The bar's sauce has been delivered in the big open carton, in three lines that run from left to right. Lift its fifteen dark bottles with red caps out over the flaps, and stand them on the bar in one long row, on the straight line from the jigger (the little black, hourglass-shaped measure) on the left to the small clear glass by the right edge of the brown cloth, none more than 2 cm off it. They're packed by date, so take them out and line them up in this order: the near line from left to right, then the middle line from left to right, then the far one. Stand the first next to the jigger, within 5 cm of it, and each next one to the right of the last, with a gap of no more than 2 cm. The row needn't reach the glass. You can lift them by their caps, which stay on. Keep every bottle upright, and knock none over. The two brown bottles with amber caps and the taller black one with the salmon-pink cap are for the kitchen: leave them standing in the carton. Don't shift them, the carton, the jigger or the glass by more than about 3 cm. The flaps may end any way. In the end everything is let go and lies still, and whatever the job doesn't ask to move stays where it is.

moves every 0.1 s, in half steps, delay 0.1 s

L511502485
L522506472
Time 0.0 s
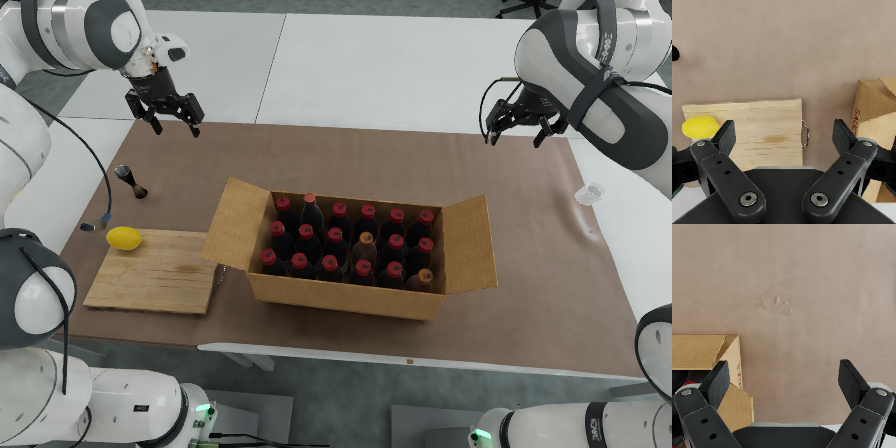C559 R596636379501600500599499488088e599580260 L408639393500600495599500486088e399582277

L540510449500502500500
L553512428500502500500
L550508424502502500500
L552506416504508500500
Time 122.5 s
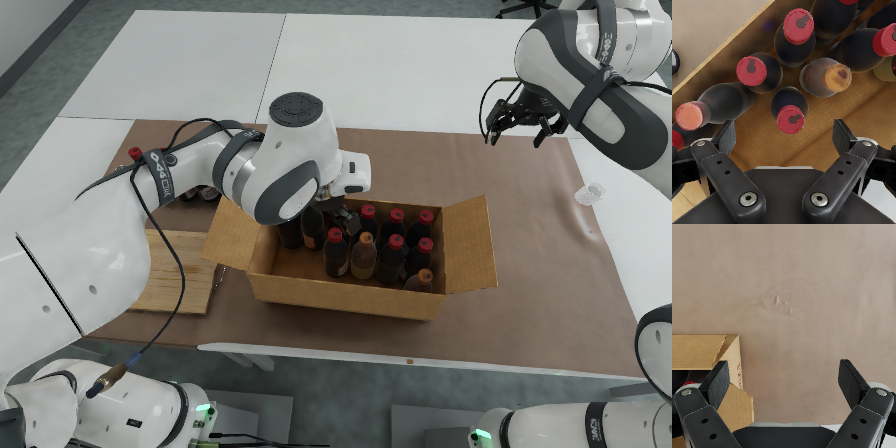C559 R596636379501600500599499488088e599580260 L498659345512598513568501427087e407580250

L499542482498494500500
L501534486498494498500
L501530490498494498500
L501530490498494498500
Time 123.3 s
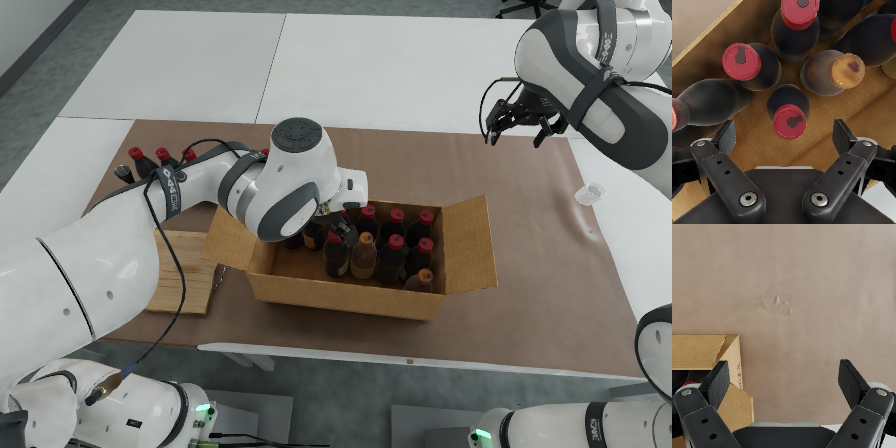C559 R596636379501600500599499488088e599580260 L497667344512598513569501427087e407580250

L505526492496494498500
L506522494496496498500
L508518493496496498500
L508516493496496498500
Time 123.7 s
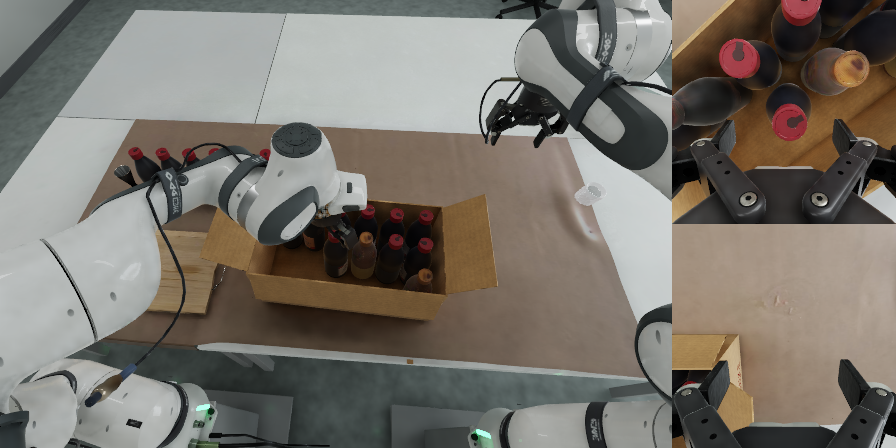C559 R596636379501600500599499488088e599580260 L497668343512598514569501427087e407580250

L508514493496496498500
L507516491496496498500
L508514493
L508510495
L506506500
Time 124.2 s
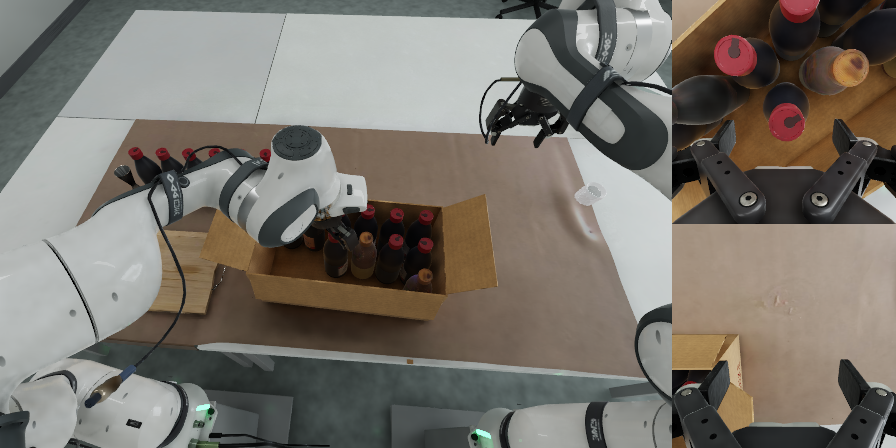C559 R596636379501600500599499488088e599580260 L497670342513598513570500428087e407580250

L504502502
hold
hold
L502496502
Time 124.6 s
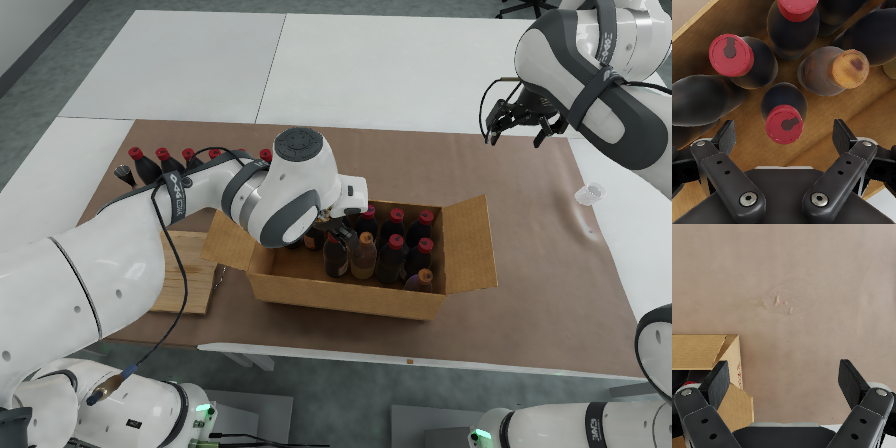C559 R596636379501600500599499488088e599580260 L497670342513598512570500429087e407580251

L502496500
L502496500
L502496500
L502496500
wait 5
L498500500500500502460
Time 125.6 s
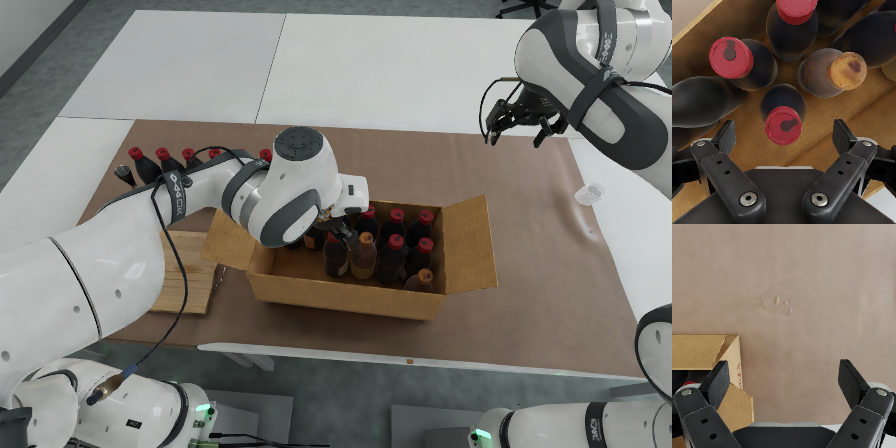C559 R596636379501600500599499488088e599580260 L498670343513598512570500429087e407580251

L498500500500500502460
L498500500500500502460
L498500500500500502460
L498500500500500502460
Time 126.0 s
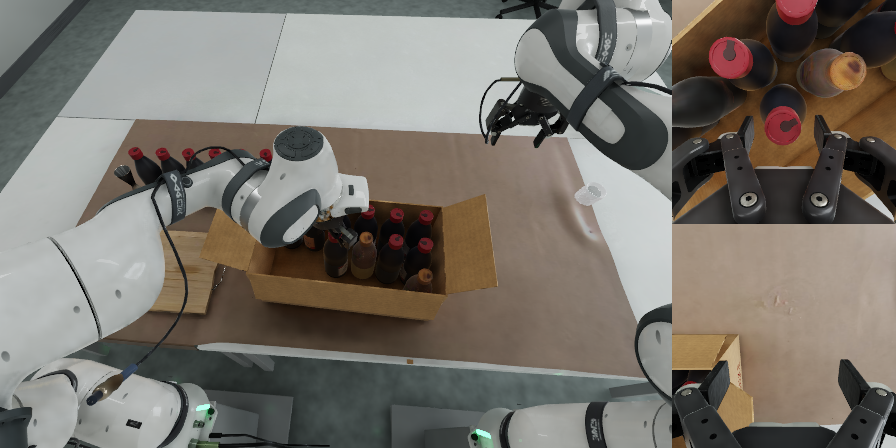C559 R596636379501600500599499488088e599580260 L498670342513598512570500429047e407580251

L498500500500500502460
L496500500500500502462
L496502502500500502469
L496502502500500502469
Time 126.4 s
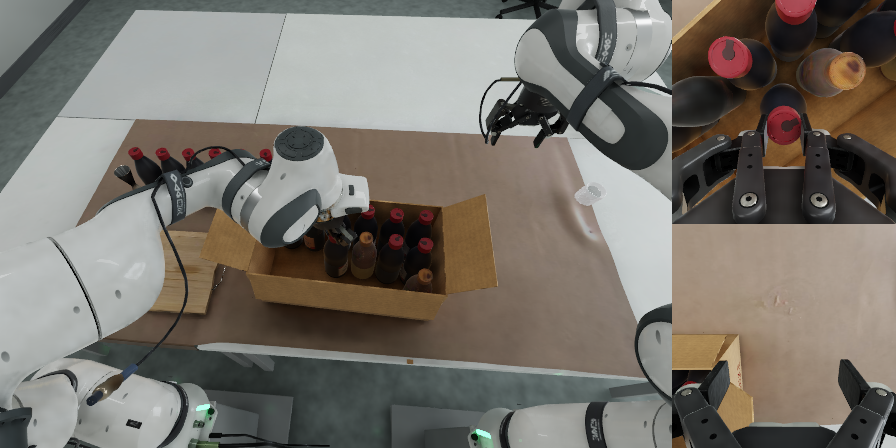C559 R596636379501600500599499488088e599580260 L498670342513598512570500429031e407580251

L496502502500500502469
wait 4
L498484502
L498468502
L498430502
L500394504
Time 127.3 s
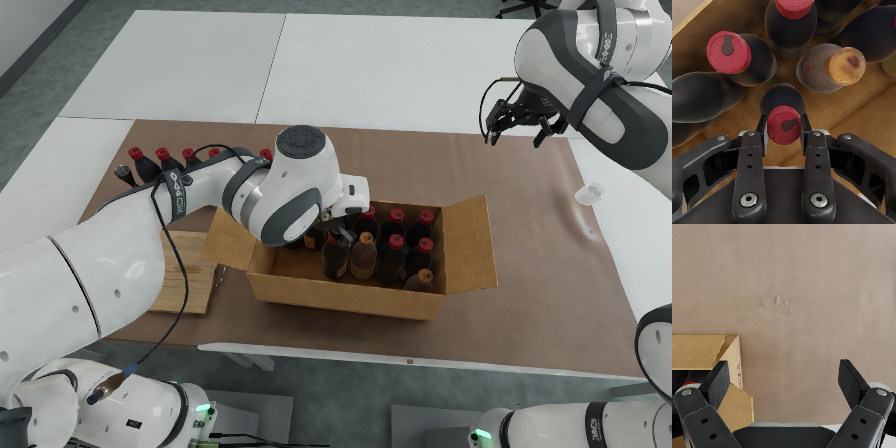C559 R596636379501600500599499488088e599580260 L497669341511599510570499429031e407580251

L496354500506500496490
L490328495506500496490
L481316485508502495490
L485360485508502495490
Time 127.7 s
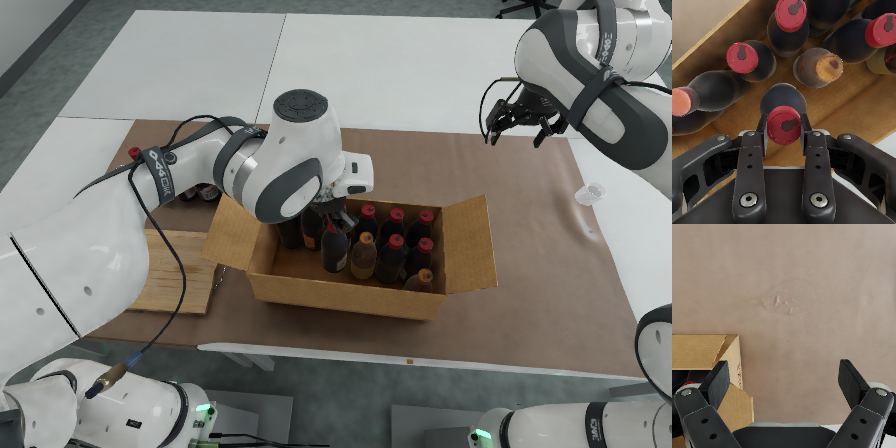C559 R596636379501600500599499488088e599580260 L497650341510599509570499429031e406580249

L485362481508504495490
L489360485506504496490
L489340491506506496490
L497328516506506494490
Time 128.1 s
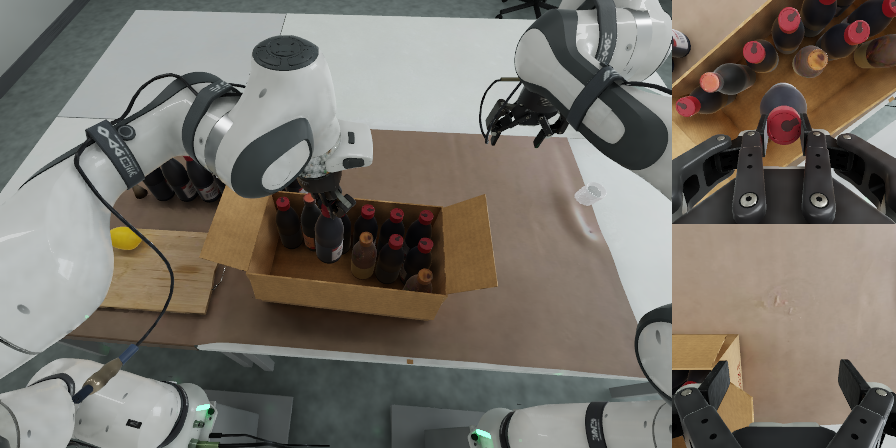C559 R596636379501600500599499488088e599580260 L495632338510599509570500429031e405580247

L503324540506506494490
L515360567506506494490
L527396588502508494490
L538426599500508494490
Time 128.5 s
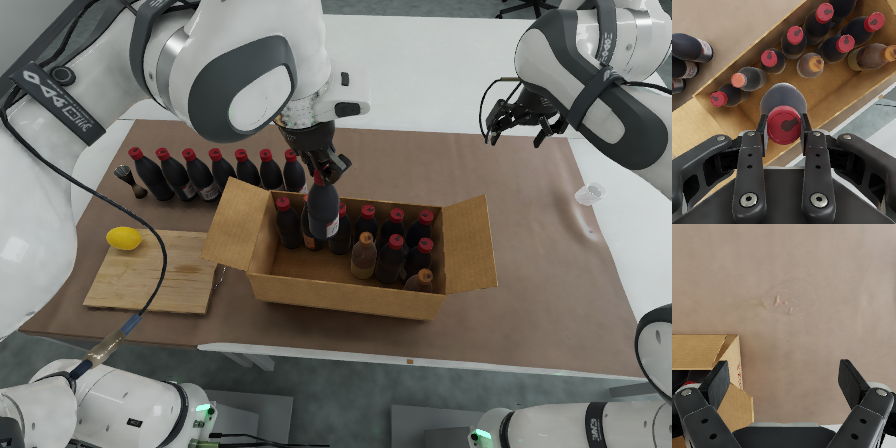C559 R596636379501600500599499488088e599580260 L493610344510599513570502429031e407580254

L538452577498508494490
L540468579500508494490
L538476579502508494490
L535478586504506496490
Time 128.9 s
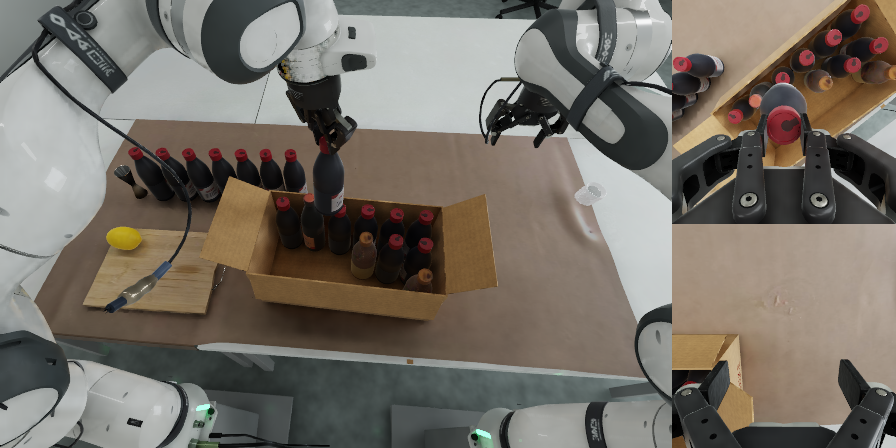C559 R596636379501600500599499488088e599580260 L496608357510599510569500428031e411581269

L531476564504506496490
L531486566502506494490
L531498568502506494490
L532506576504508494490
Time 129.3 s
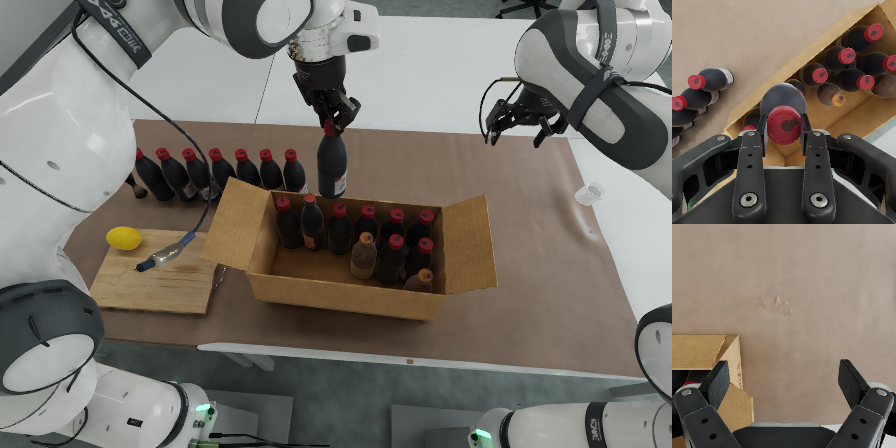C559 R596636379501600500599499488088e599580260 L497610369510599510569500428031e414584280

L530504558504508494490
L530512558504510494490
L529518560506510494490
L527524568508512495490
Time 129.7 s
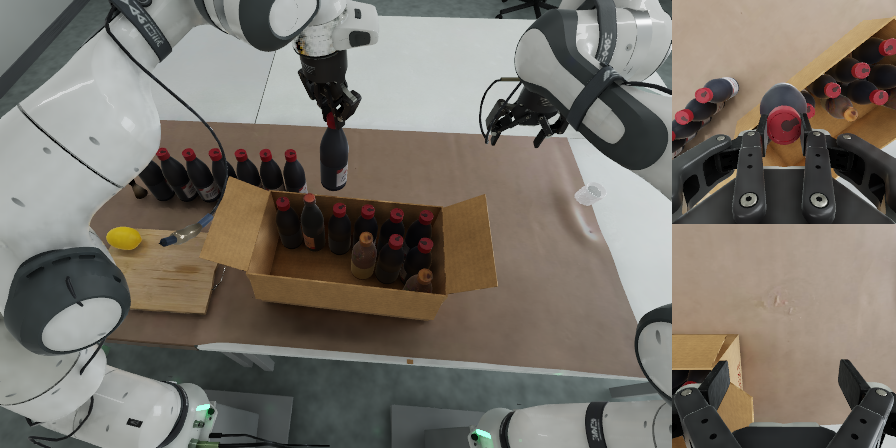C559 R596636379501600500599499488088e599580260 L498616379510599508569499428031e416588289

L526516556508512493490
L522524554508512493490
L520530555508512493490
L514538559510512495490
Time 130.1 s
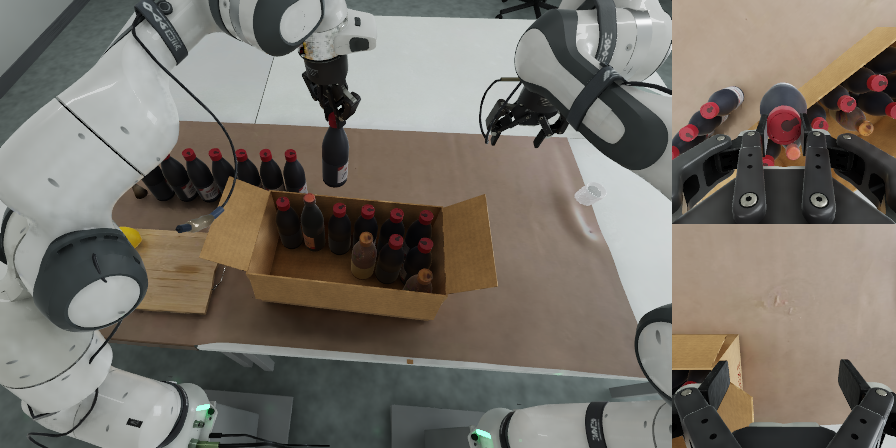C559 R596636379501600500599499488088e599580260 L499624387510599508569498427031e418591295

L514528547510510495490
L509536543510510495490
L505542542510510495490
L499554542510510495490
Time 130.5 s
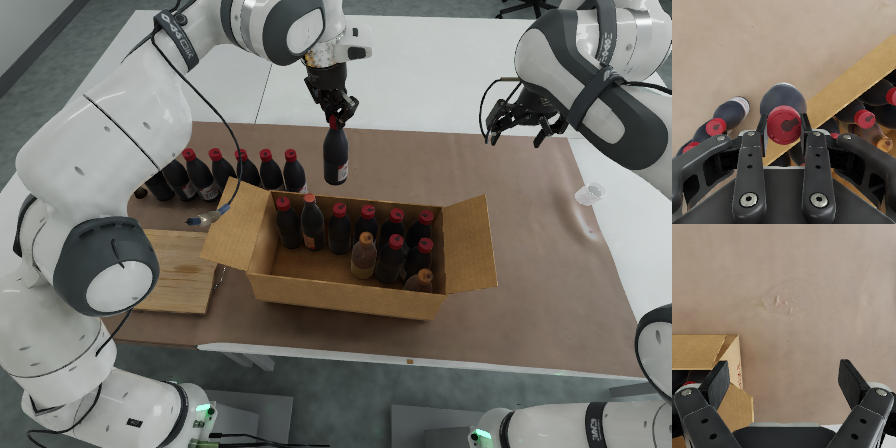C559 R596636379501600500599499488088e599580260 L499632395511599508568498427031e418594299

L498542532508510497490
L494548529508510497490
L492552527508510497490
L490560527510510495490
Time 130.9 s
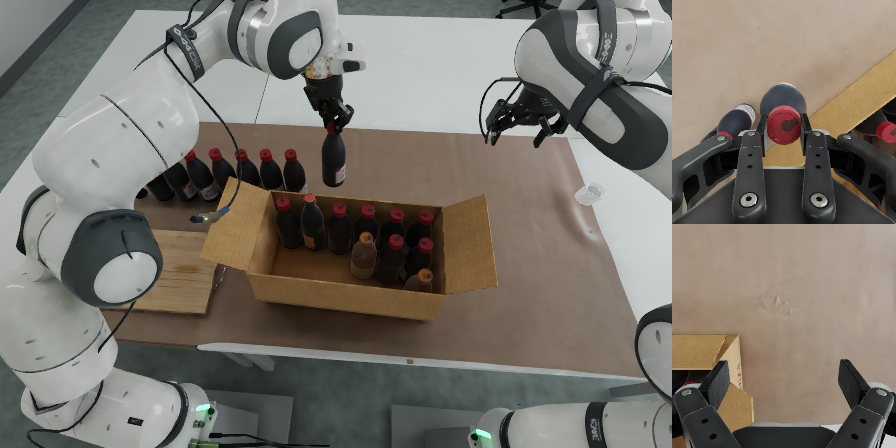C559 R596636379501600500599499488088e599580260 L497643401511599508568498426031e417595301

L491546519508510497490
L487550515508510495490
L485554511508510495490
L483558511508510495490
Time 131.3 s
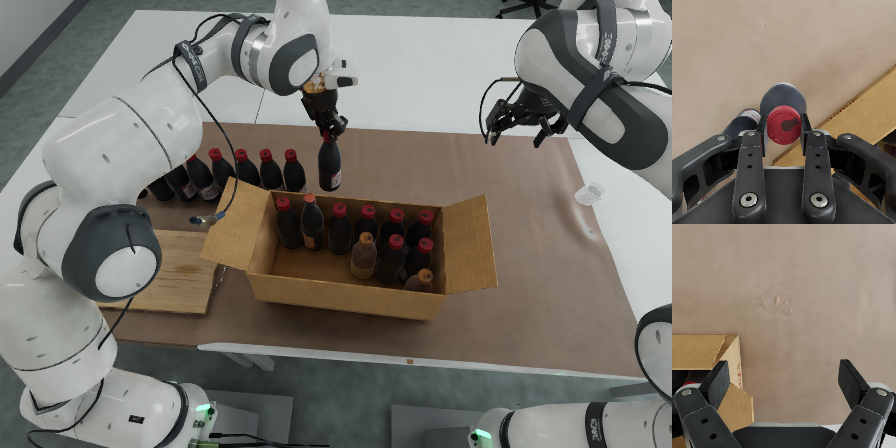C559 R596636379501600500599499488088e599580260 L494654405511599508567499426031e416595302

L486546505508508495490
L484538497508508495490
L485528493508508495490
L485520491508508495490
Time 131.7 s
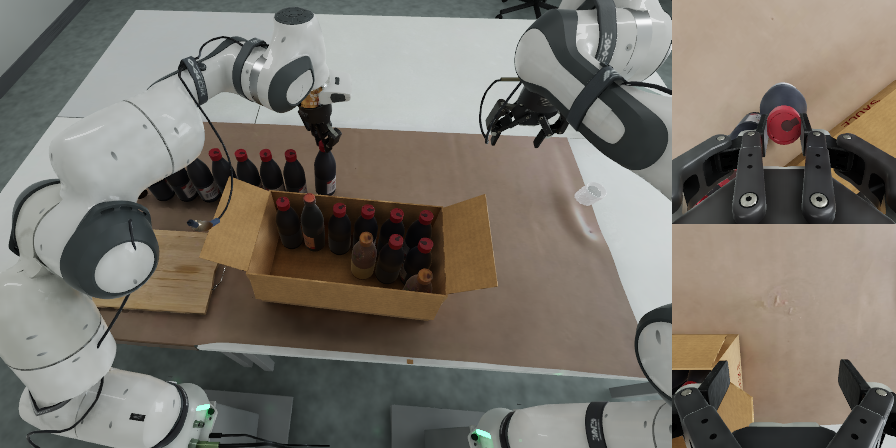C559 R596636379501600500599499488088e599580260 L491664407511599508566499425031e415595303

L485514489506508496490
L485506487508506493490
L489498487508506493490
L491494485508506493490
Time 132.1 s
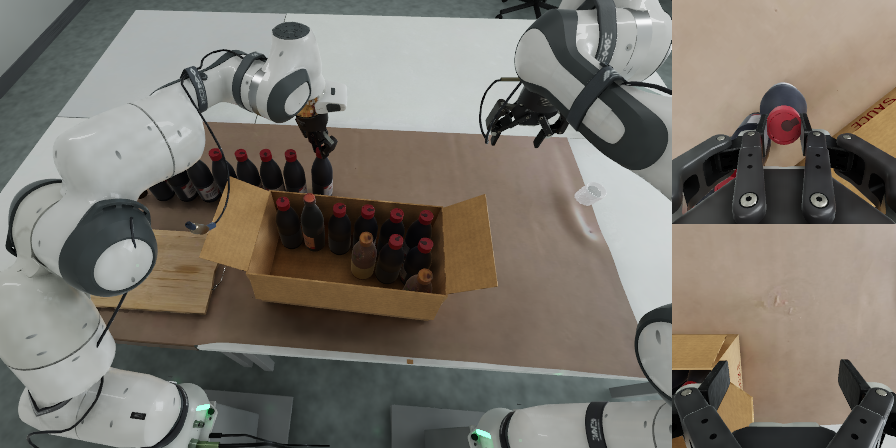C559 R596636379501600500599499488088e599580260 L488670408511599508566499425031e414595303

L491490483506506494490
L493492483506506494490
L491496483506506494490
L491498483506506494490
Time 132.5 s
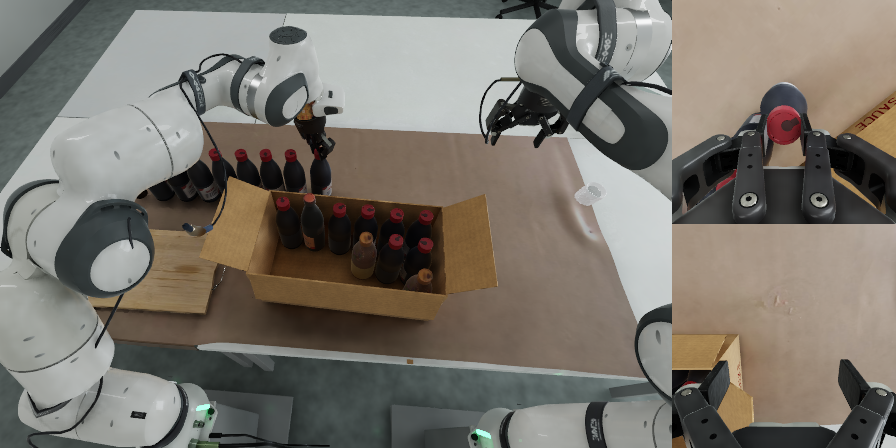C559 R596636379501600500599499488088e599580260 L487671408511599509566500425031e413595302

L493498483504506494490
L493498484504506496490
L495498484504506496490
L495498484504506496490
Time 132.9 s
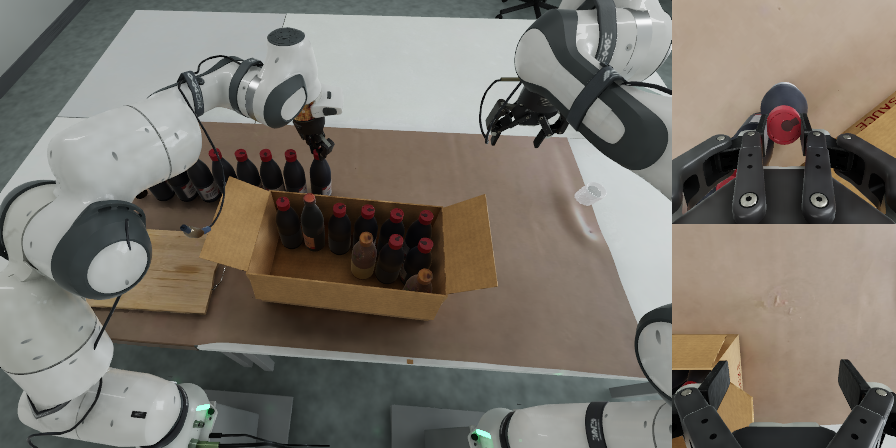C559 R596636379501600500599499488088e599580260 L487671408511599510566500425031e413594301

L495498484504506496490
L495498484502504496490
L497498484
L499496486
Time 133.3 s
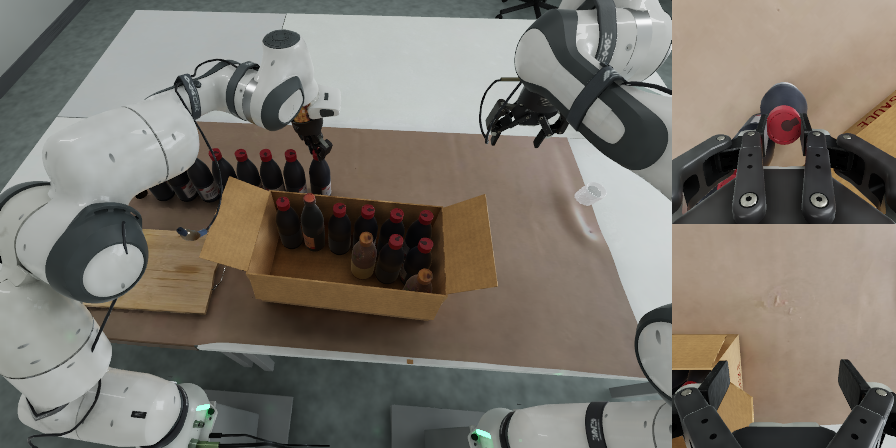C559 R596636379501600500599499488088e599580260 L486671407513599511564500423031e412593299

L501498490
L504498496
L506498500
L506498504
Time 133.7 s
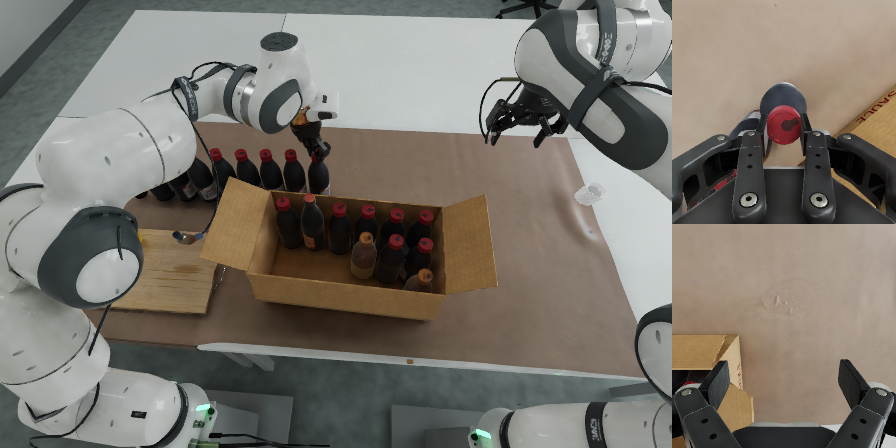C559 R596636379501600500599499488088e599580260 L485671405513599511564500423031e412592298

L506498504
L504498504
L504498504
L504496504500502500540
L504496504500502500540
L504486504500500500540
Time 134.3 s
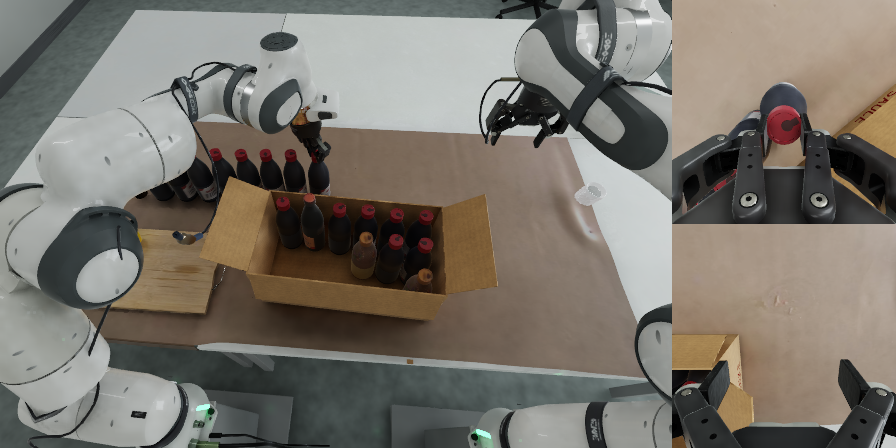C559 R596636379501600500599499488088e599580260 L486671405513599511564500423039e412592298

L504478504500500500540
L505458492498500500537
L507440481496500502525
L526430450496502502513
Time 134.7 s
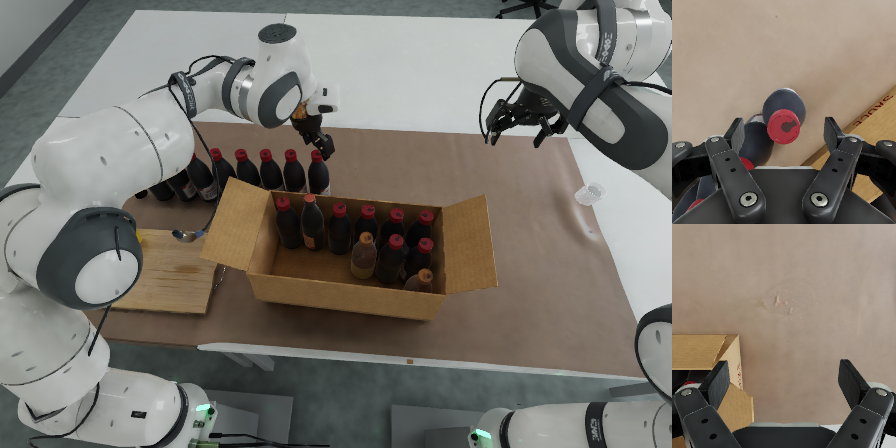C559 R596636379501600500599499488088e599580260 L487664406515598512564500423086e412591296

L544426422
L553446406
L551466404496498504500
L545482408496498504500
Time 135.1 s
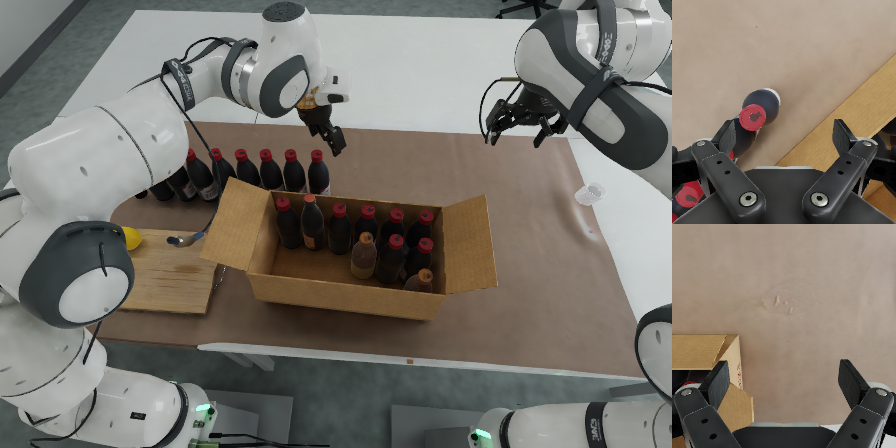C559 R596636379501600500599499488088e599580260 L496651395516598512561500421087e413588291

L525502430496496504500
L521510430494496506500
L523512426494496506500
L532510417496496504500
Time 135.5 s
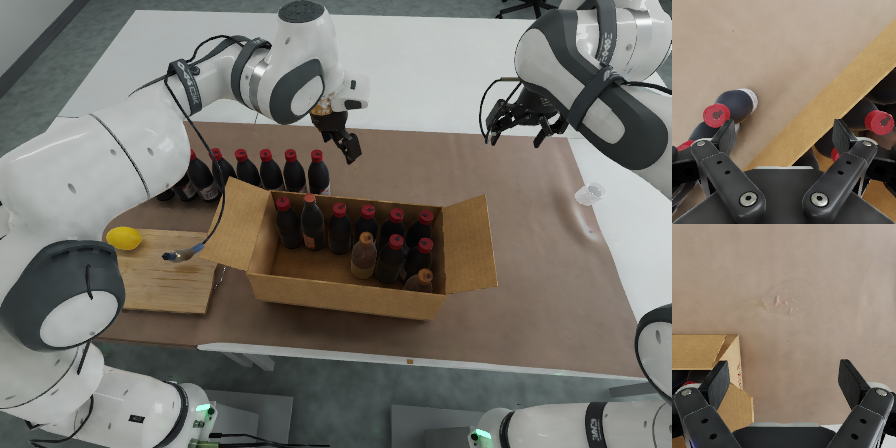C559 R596636379501600500599499488088e599580260 L503649386516598511559500420087e414586286

L525512430496494504500
L523512428498494504500
L524512426498496504500
L530514418498496504500
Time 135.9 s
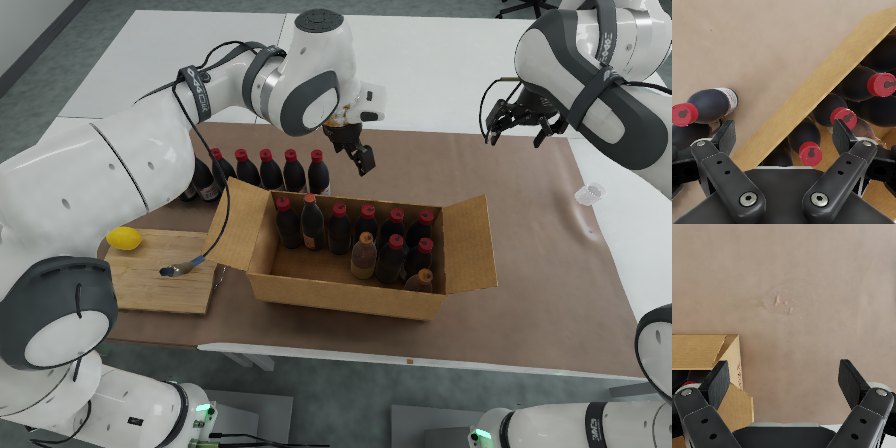C559 R596636379501600500599499488088e599580260 L509647376516598511558499419087e415585282

L523514432498496504500
L525516432498496504500
L527520430498496504500
L534522421498496504500
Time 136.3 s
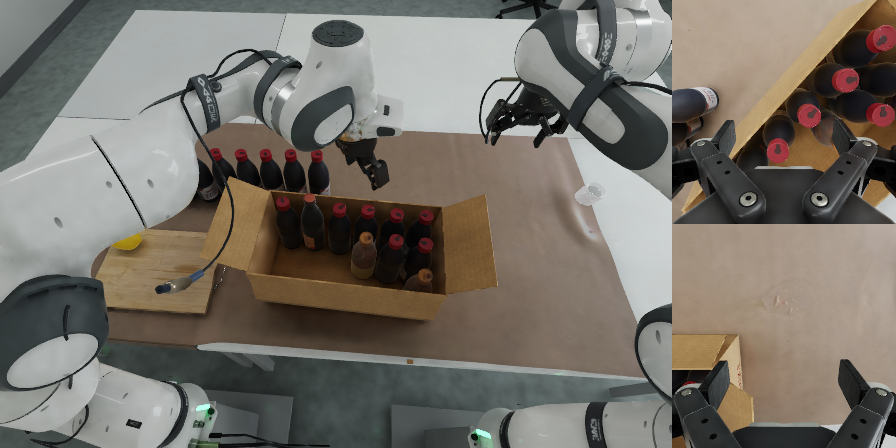C559 R596636379501600500599499488088e599580260 L516647365516598510557499418087e415584279

L525522436500494504500
L525524434500494504500
L527528436502494504500
L533532429502496504500
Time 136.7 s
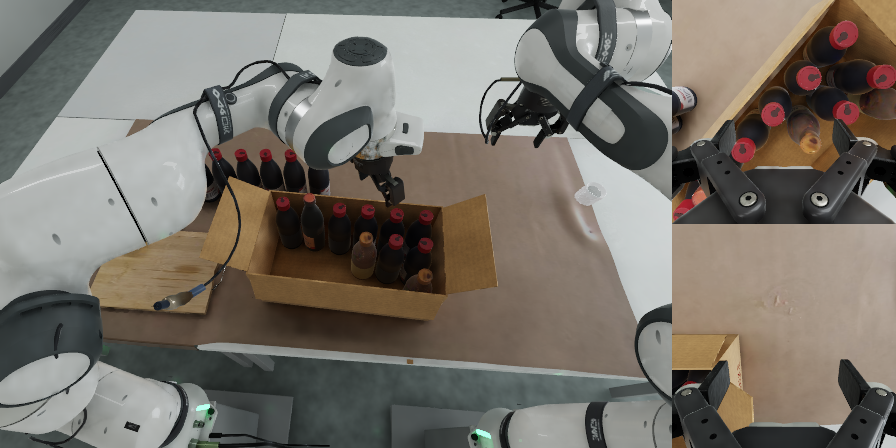C559 R596636379501600500599499488088e599580260 L523648355516598509556498417087e416584276

L524530444502494504500
L522540444502494504500
L522548446504494504500
L526556444504496504500
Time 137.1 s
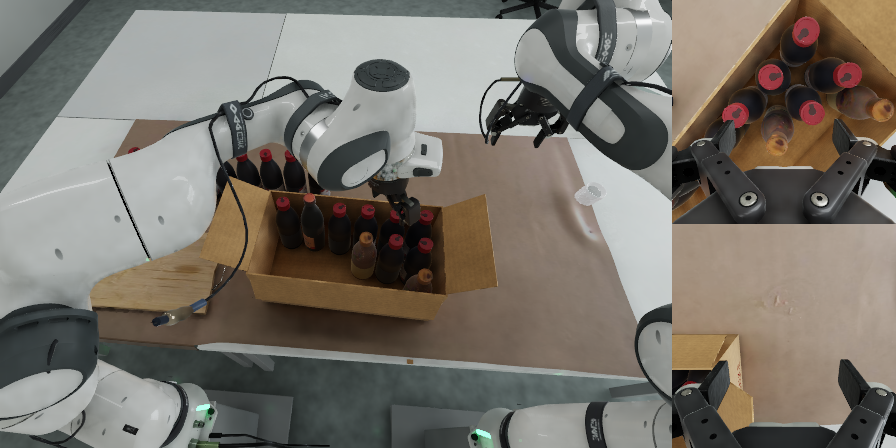C559 R596636379501600500599499488088e599580260 L529651345516598507555497417087e417583274

L515548459504496506500
L504556474506494506500
L497560490506494506500
L494564498506494506500
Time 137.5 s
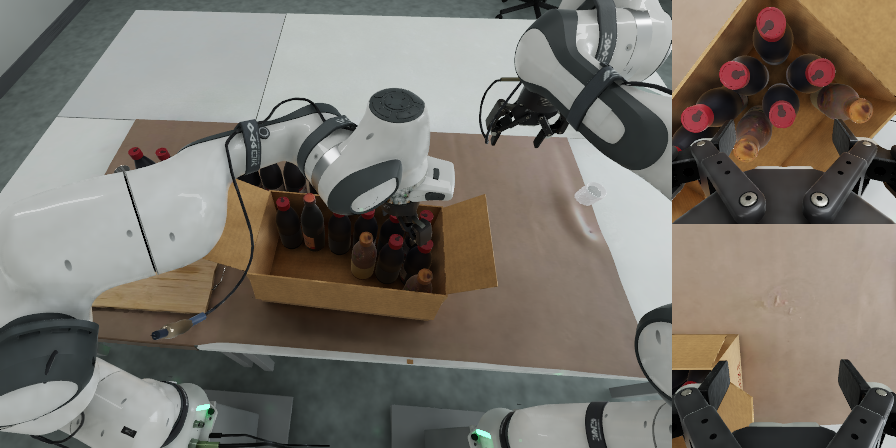C559 R596636379501600500599499488088e599580260 L533657337517598506555496416087e418583274

L494564500506494506500
L494558502506494506500
L494552504506494506500
L494546506506496506500
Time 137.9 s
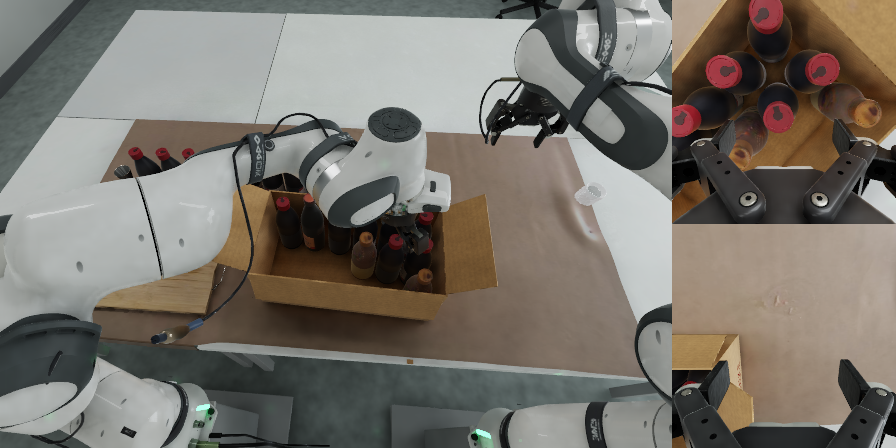C559 R596636379501600500599499488088e599580260 L533663336517598506555496417087e418583273

L497542508506496506500
L497542508506496506500
L499542508506496506500
L499542508506496504500
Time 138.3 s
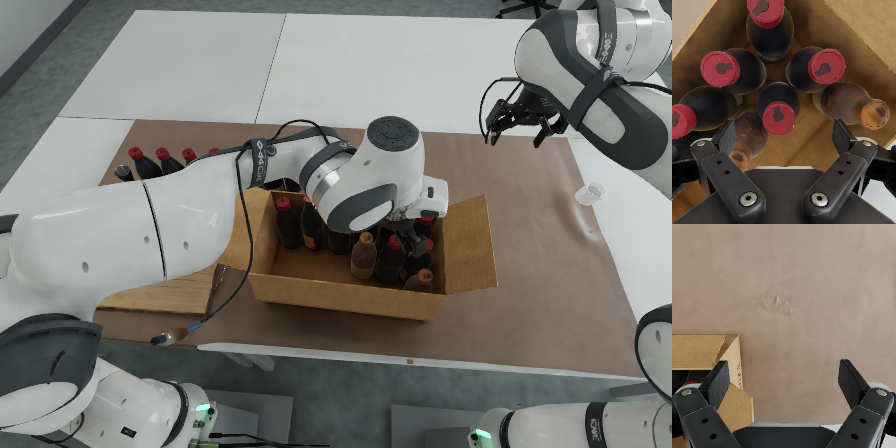C559 R596636379501600500599499488088e599580260 L533665336516598507555497417087e418583273

L499536508504496504500
L499532508504496506500
L499526508504496506500
L499524508504496506500
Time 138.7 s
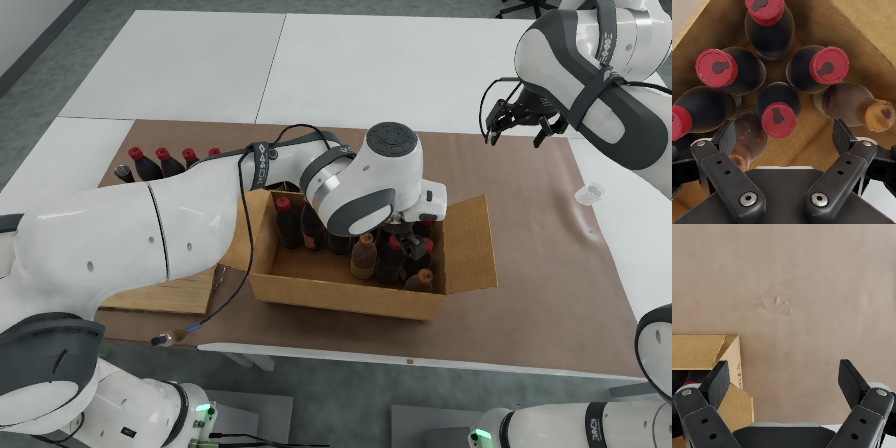C559 R596636379501600500599499488088e599580260 L533667336516598507555497417087e418584274

L499524508504496506500
L499524508504496504500
L500520506504496504500
L500514504
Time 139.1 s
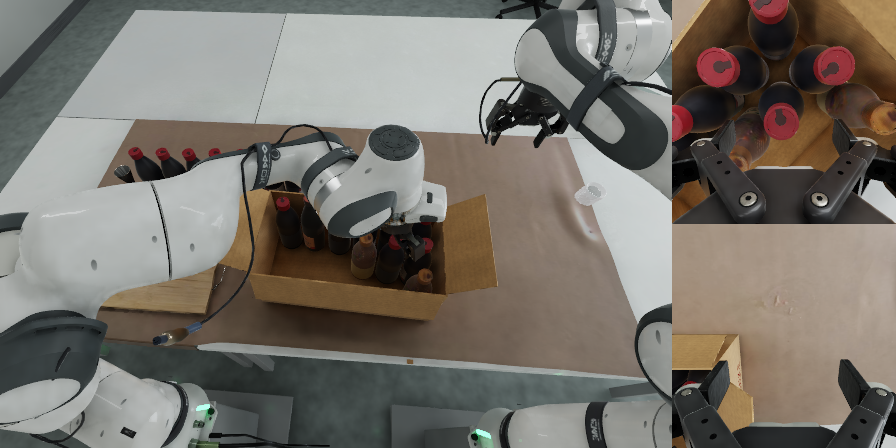C559 R596636379501600500599499488088e599580260 L532669337515599509557499418087e418584274

L500508502
hold
hold
L498496502
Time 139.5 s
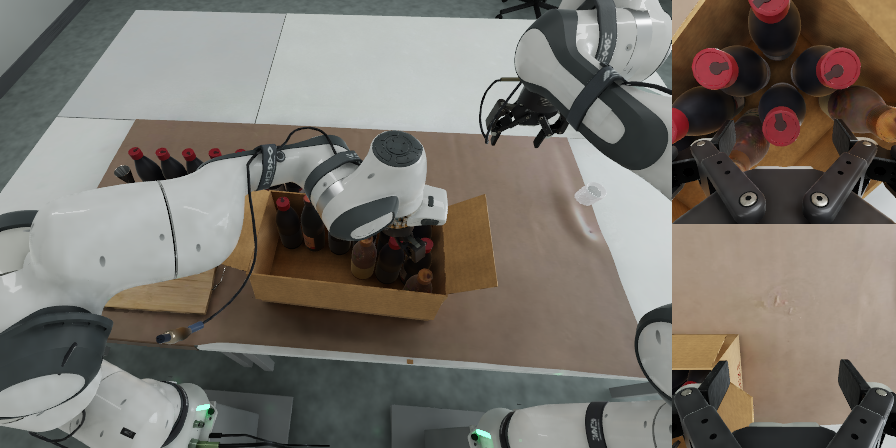C559 R596636379501600500599499488088e599580260 L533670338514598510557500418087e419584275

L498496502
L496496500
L496496500
L496496500
L496496500
L496496500
L498496500
L498496500
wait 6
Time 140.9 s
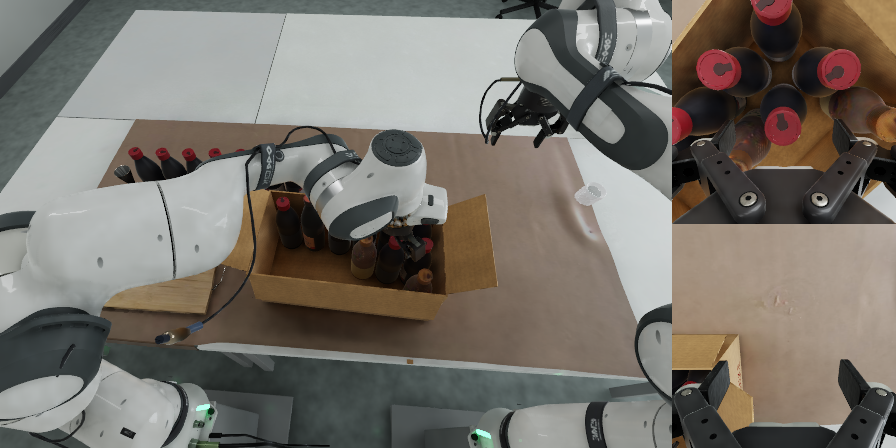C559 R596636379501600500599499488088e599580260 L533670338514598510557500418087e419584275

L498502498498502500460
L498502498498502500460
L498502498498502500460
L498502498498502500460
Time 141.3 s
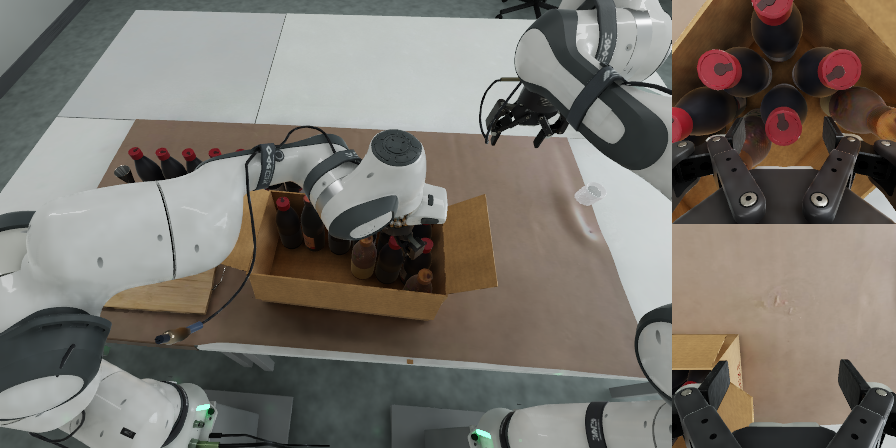C559 R596636379501600500599499488088e599580260 L533670338514598510557500418058e419584275

L498502498498502500460
L500502496498502500460
L500502498500502500462
L500502498500502500468
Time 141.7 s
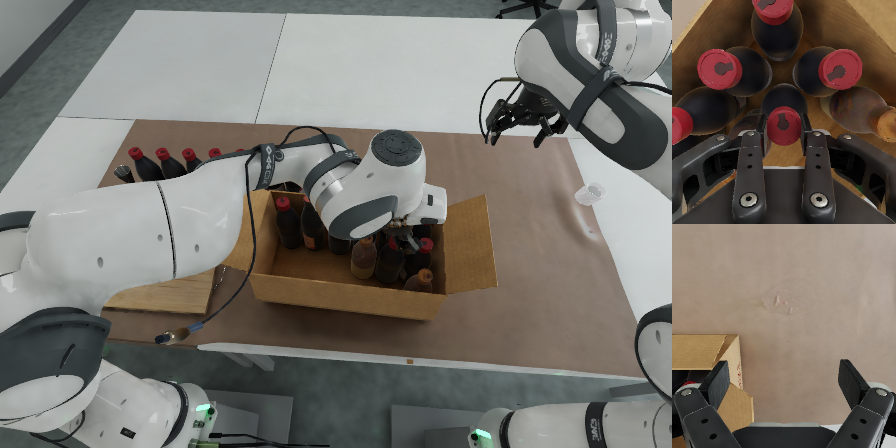C559 R596636379501600500599499488088e599580260 L533670338514598510557500418032e419584275

L500502498500502500468
L500502498498500500468
hold
hold
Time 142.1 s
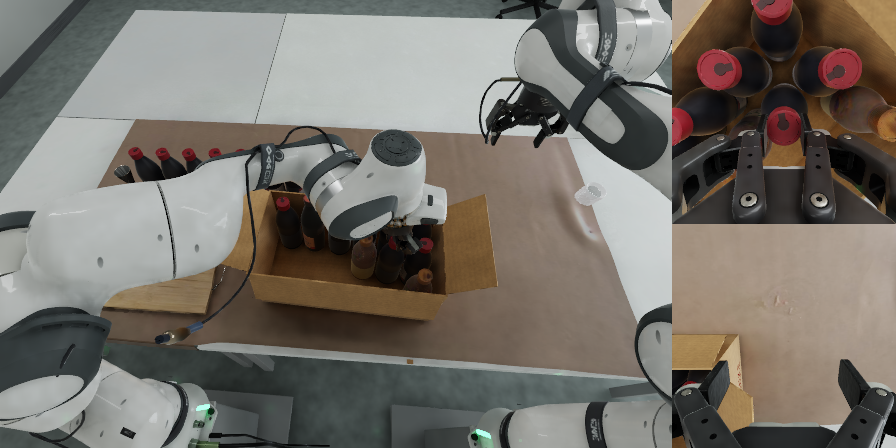C559 R596636379501600500599499488088e599580260 L532670338514598510557500418032e419584275

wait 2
L500486498
L500470498
L500432498
L502396500
L508352503
L511320507504498496490
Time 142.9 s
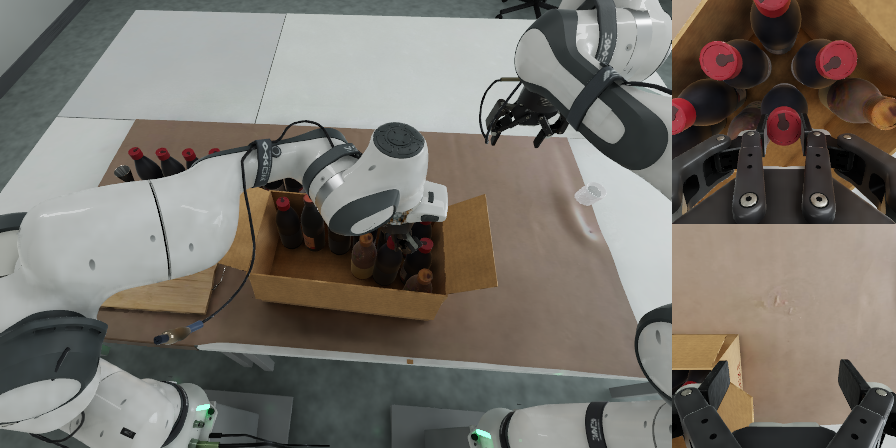C559 R596636379501600500599499488088e599580260 L531663336512599508557500418032e418584274

L511356507504498496490
L513354507504498494490
L515354507
L514338505
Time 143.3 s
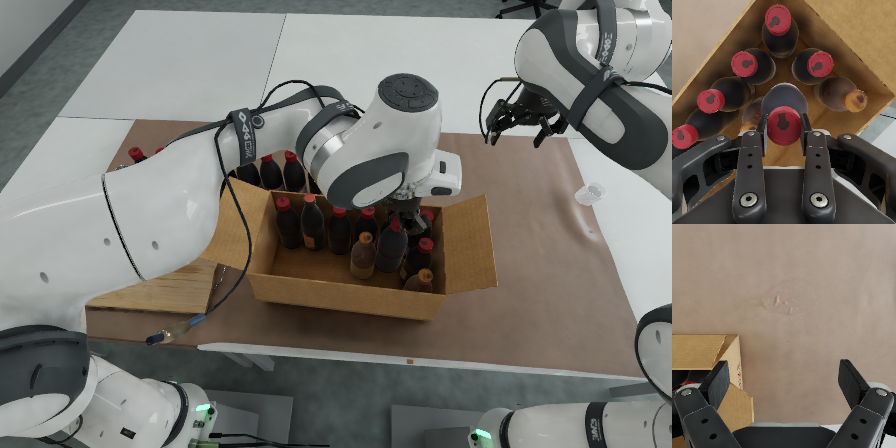C559 R596636379501600500599499488088e599580260 L531644336512599510557501418032e417583271

L516322505
L513316511500496494490
L512322521500496494490
L498350554502494496490
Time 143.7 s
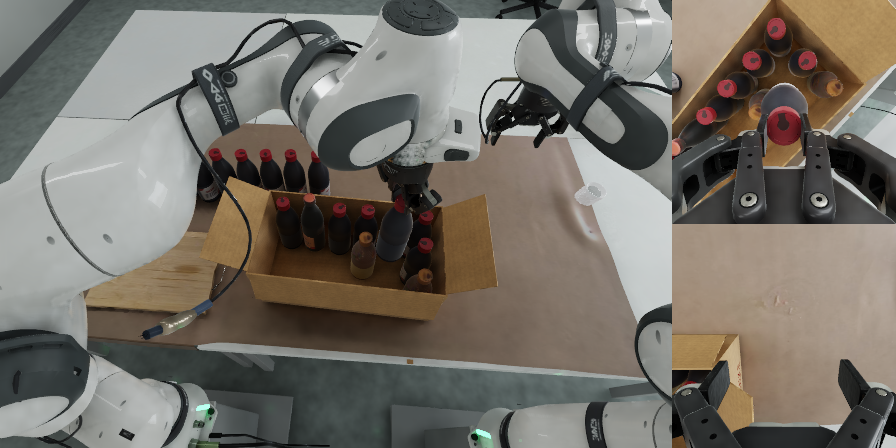C559 R596636379501600500599499488088e599580260 L529619333512599509556501417032e419584273

L488376585502492496490
L482422608500490494490
L479456620500490494490
L475478624502492494490
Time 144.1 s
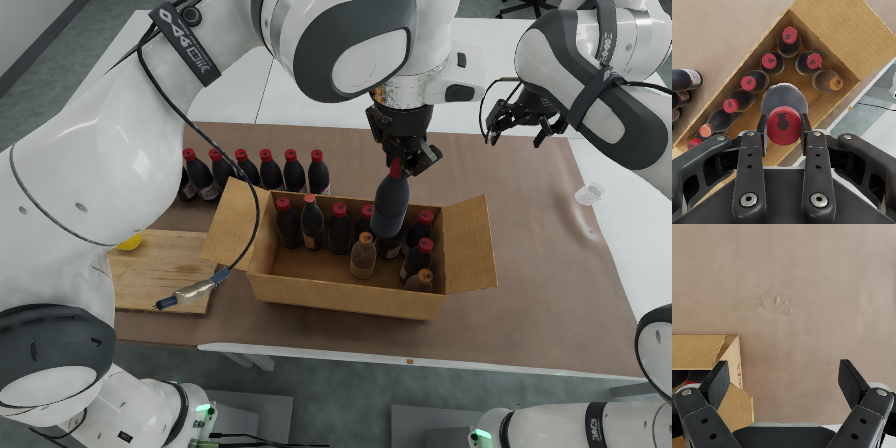C559 R596636379501600500599499488088e599580260 L524605342512599509558500419032e422586279

L481486598502494496490
L477492594504494498490
L475496596506494498490
L470502607506494498490
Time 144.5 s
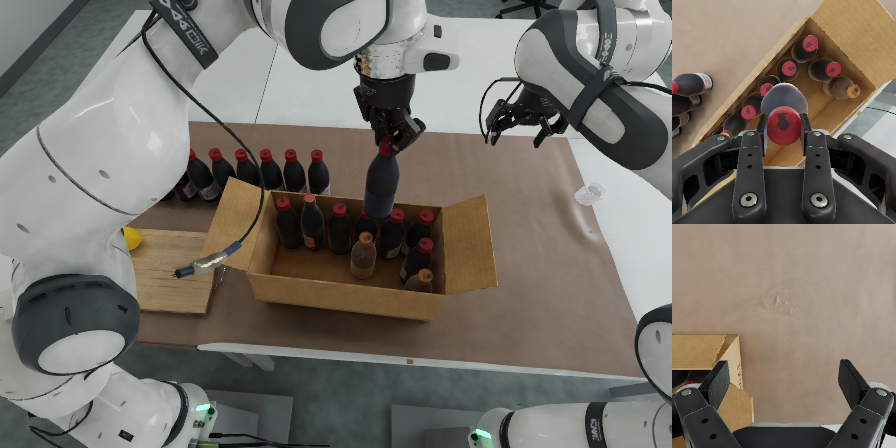C559 R596636379501600500599499488088e599580260 L520607353513599507559499419032e424589285

L475500592506494498490
L477508598506494496490
L481514600506494496490
L482522610508494495490
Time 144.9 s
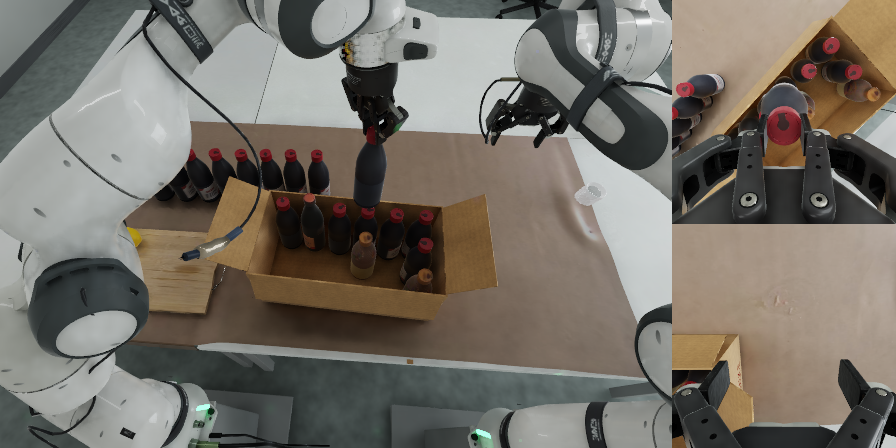C559 R596636379501600500599499488088e599580260 L516610363512599507559498419032e424591289

L489516593508494495490
L491522595508494495490
L493526597508494495490
L492534605510494497490
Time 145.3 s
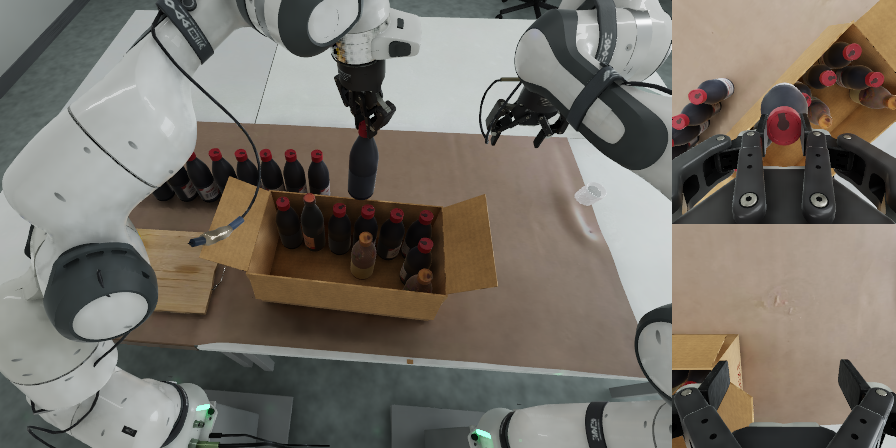C559 R596636379501600500599499488088e599580260 L513616372512599506560498420032e424593293

L493524593510494497490
L497532590508494497490
L499536590508494495490
L499544598508494495490
